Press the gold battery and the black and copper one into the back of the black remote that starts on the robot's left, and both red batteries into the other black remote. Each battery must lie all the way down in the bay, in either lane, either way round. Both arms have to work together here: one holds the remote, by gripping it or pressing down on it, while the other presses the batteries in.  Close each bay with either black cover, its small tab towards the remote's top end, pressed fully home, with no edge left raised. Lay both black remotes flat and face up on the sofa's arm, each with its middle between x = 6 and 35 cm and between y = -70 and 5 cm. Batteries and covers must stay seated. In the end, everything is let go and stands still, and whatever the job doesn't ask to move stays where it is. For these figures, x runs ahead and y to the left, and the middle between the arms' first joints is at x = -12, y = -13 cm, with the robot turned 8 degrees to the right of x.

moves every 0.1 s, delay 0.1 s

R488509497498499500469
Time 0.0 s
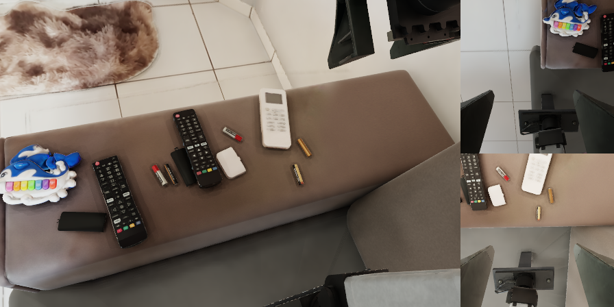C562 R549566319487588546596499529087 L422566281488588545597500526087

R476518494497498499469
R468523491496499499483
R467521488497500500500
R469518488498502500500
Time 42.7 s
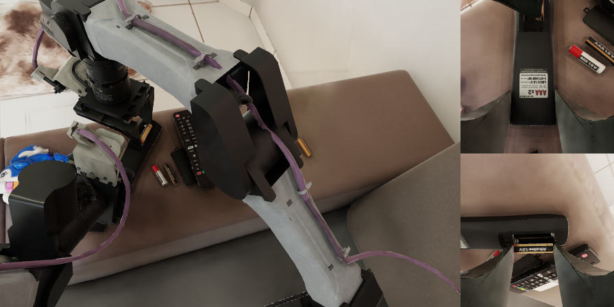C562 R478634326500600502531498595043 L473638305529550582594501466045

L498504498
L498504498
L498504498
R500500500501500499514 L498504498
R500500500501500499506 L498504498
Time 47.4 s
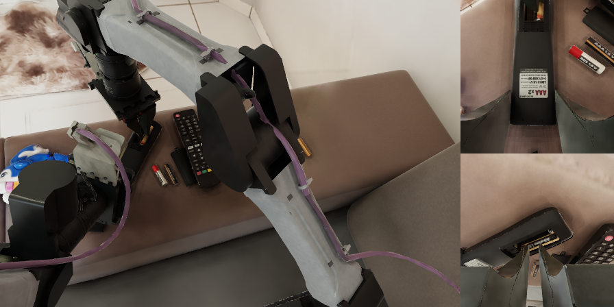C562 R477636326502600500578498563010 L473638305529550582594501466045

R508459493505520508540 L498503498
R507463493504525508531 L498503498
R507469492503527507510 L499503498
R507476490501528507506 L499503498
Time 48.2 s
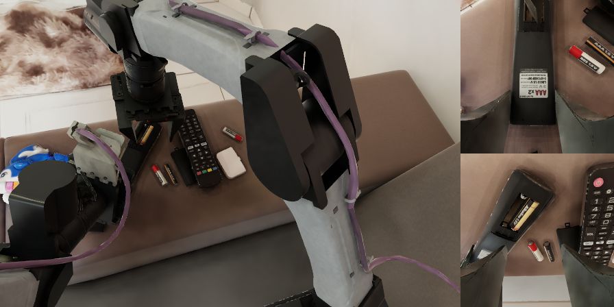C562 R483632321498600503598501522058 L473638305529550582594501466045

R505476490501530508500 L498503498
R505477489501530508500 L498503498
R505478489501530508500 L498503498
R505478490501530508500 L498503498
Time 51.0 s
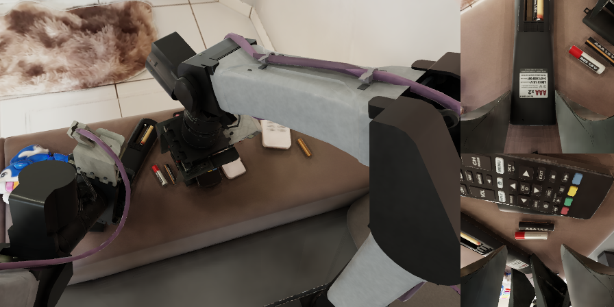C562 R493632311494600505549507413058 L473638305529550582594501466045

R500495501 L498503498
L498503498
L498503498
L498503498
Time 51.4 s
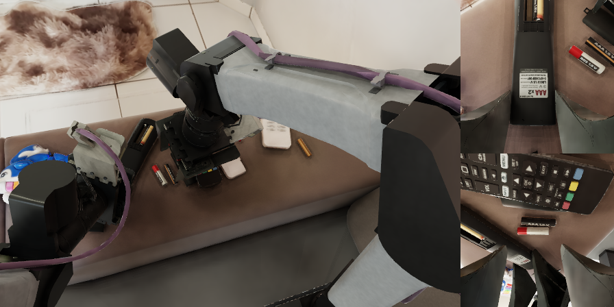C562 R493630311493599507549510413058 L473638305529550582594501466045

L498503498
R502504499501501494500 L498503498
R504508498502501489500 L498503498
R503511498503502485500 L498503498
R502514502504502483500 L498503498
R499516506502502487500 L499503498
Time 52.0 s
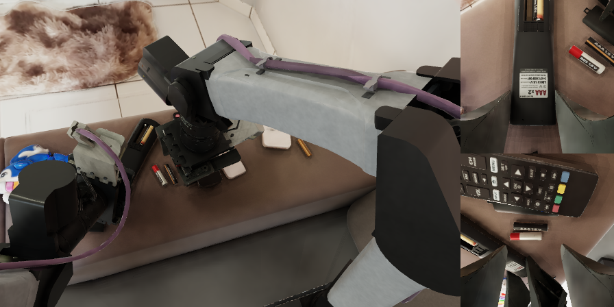C562 R494631309502600509550507413058 L473638305529550582594501466045

R498517507501502491500 L499503498
R498515506499502494500 L498503498
R496513505499501495500 L498503498
R495510504499500496500 L498503498
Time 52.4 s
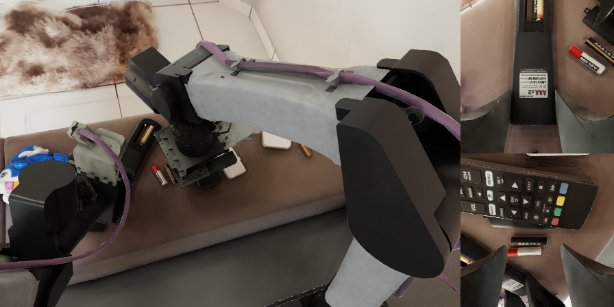C562 R495636310511599510548503412058 L473638305529550582594501466045

R495510503498500497500 L498503497
R495511502498499497500 L498503498
R495513502497499496500 L498503498
R496511501498499497500 L498503498
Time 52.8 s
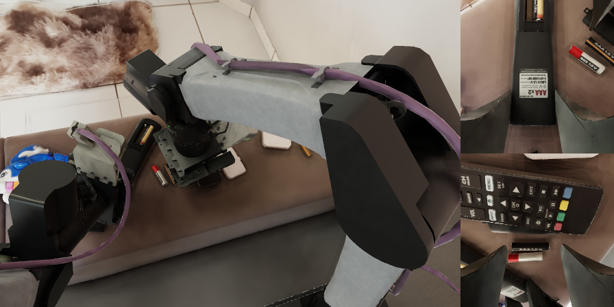C562 R495638310514599509548501412058 L473638305529550582594501466045

R496508501 L499503498
R496506501 L499503497
R496506501 L498503498
R496506501 L498503498
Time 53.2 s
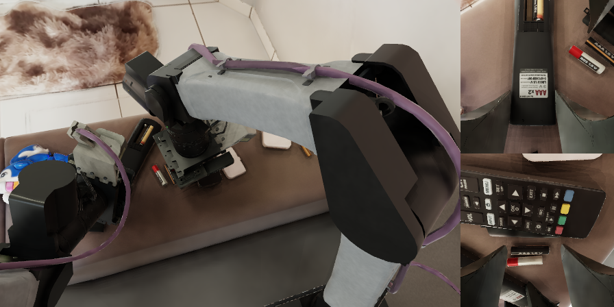C562 R495639311515599508548500412058 L473638305529550582594501466045

R496504501 L498503498
R497502501 L498503498
R498500501 L498503498
L498503498
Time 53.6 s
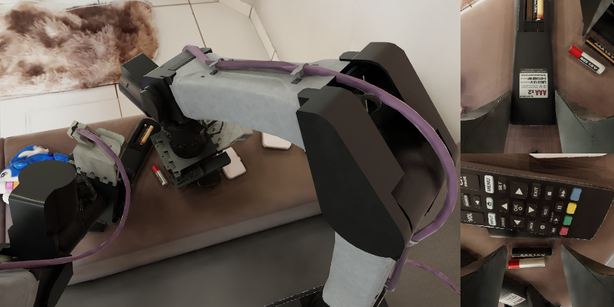C562 R494640311515598508549499413058 L473638305529550582594501466045

L498503498
L498503498
L499503498
R498499500 L499503497
R495498499 L498503498
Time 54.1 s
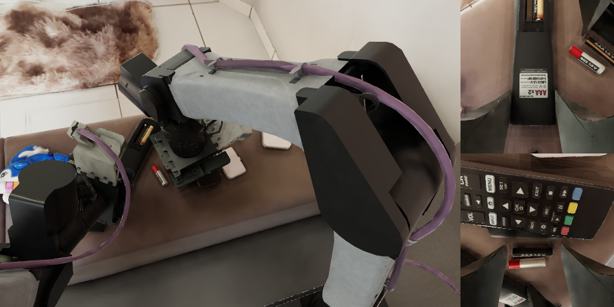C562 R494640311516598508549499413058 L473638305529550582594501466045

R496499500 L498503498
R498502500 L498503498
R500502500 L498503498
L498503498
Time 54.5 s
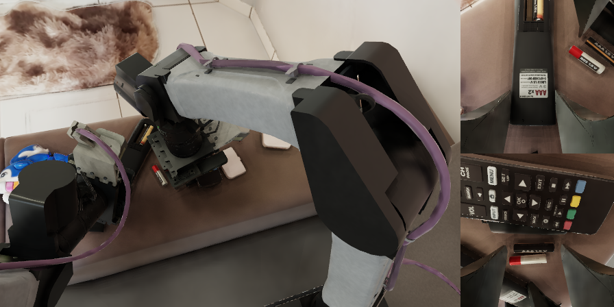C562 R492640311516598508549499413058 L473638305529550582594501466045

L498503498
L499503497
L499503497
L498503498
L498503498
L498503498
L498503498
L498503498
L498503498
L498503498
L498503498
L498503497
L499503498
L499504497
L498503498
L498504497
L498503498
L498503498
L498503498
L498503498
R501501499499499500471 L498503498
R501501499499499500471 L499503498
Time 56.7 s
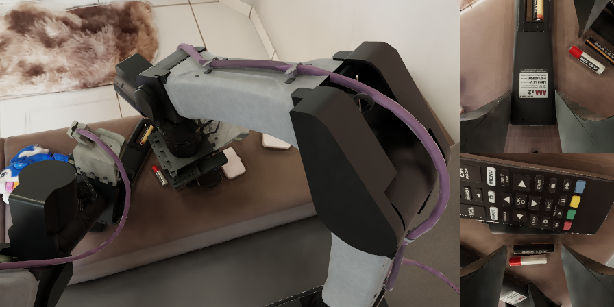C562 R492640311516598508549499413052 L473638305529550582594501466045

R501501499499499500484 L499503497
R500501500499499500488 L498503498
R500501500499499500488 L498503498
R500501500499500500488 L498503498
R500477500504499506490 L498503498
R500454501509499511490 L498503498
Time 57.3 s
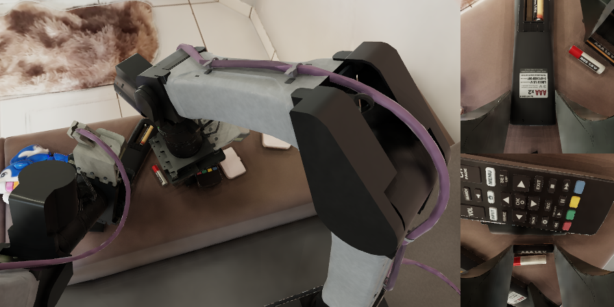C562 R493640310516598507549499413043 L473638305529550582594501466045

R502448505510491512490 L498504497
R500448513509484511490 L499503498
R504467514505478505490 L498504497
R504480516502475501490 L498503498
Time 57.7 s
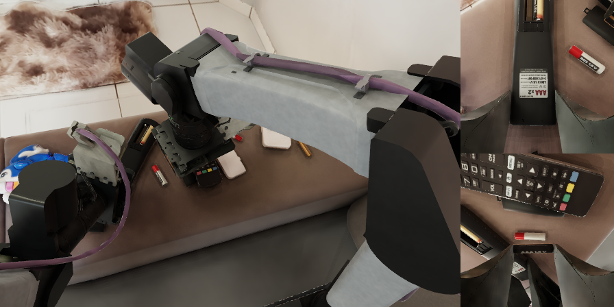C562 R494629311507599515557508418043 L473638305529550582594501466045

R500480518502473501490 L498503498
R498480520502472502490 L498503498
R499485519501471500490 L498503498
R501488517500470499490 L498503497
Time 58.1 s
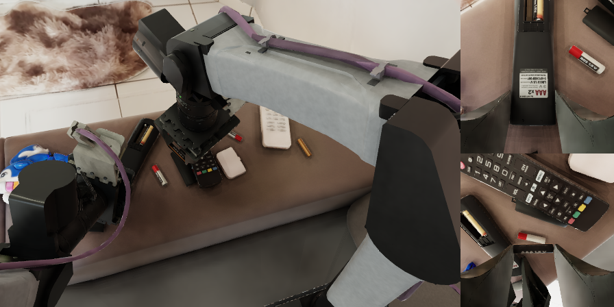C562 R496626315504598517575508435043 L473638305529550582594501466045

R500487518501470500490 L499503497
R501486518501471500490 L498503498
R500485518501471500490 L498503498
R500486519501471500490 L498503498
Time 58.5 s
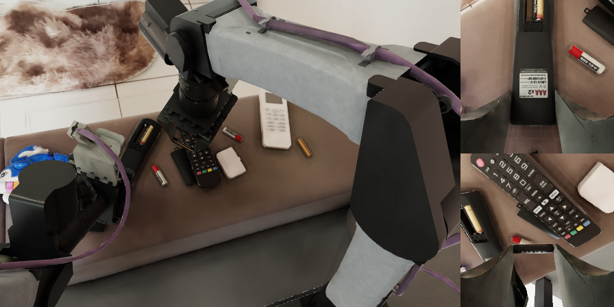C562 R497625319502599516591505458043 L473638305529550582594501466045

R498487518501471500490 L498503498
R497488518501471500490 L498503498
R495488516501471500490 L499503498
R494489516501471501490 L499503497
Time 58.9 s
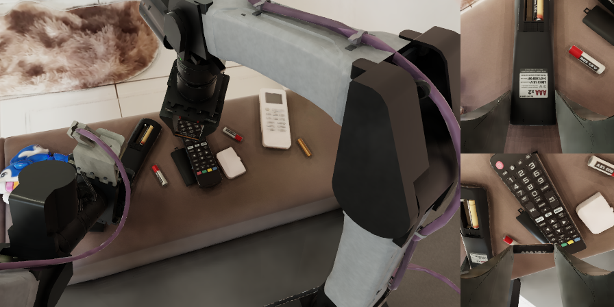C562 R498624322501599515599501486043 L473638305529550582594501466045

R491489514501471501490 L498503498
R488490513501471501490 L498503498
R486490512501471501490 L498503498
R483491510501471501490 L498503498
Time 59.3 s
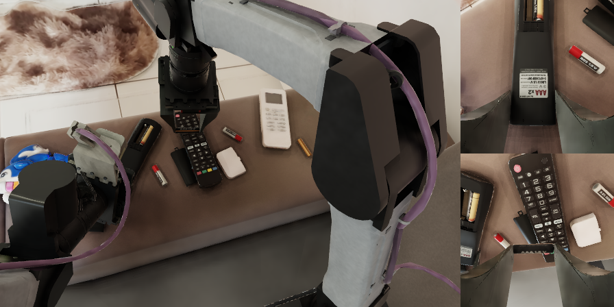C562 R498624325500599513599498514043 L473638305529550582594501466045

R481492509501471501490 L498503498
R477493507501470501490 L498503498
R475494505501470501490 L498503498
R474494505501470501490 L499503498
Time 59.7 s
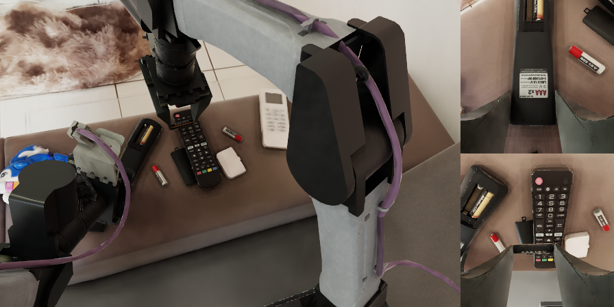C562 R494624327499599511591496540043 L473638305529550582594501466045

R474494505501471501490 L499503498
R474494505501471501490 L498503498
R474494504501471501490 L498503498
R474494504500471501490 L498503498
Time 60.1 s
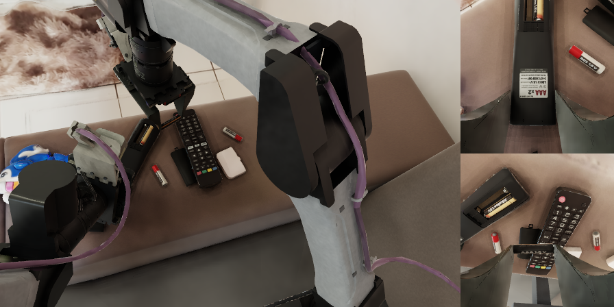C562 R489626328499600510576495565043 L473638305529550582594501466045

R473495504500471502490 L498503498
R473496505500471502490 L498503498
R473497503500471501490 L498503498
R473498502500471501490 L499503498
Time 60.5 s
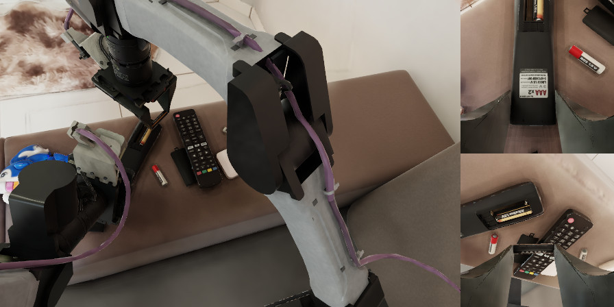C562 R483626329499600507555494583043 L473638305529550582594501466045

R477503499500478502490 L499503498
R482505497499485502490 L498503498
R487504495499491502490 L498503498
R488503496499494502490 L498503498
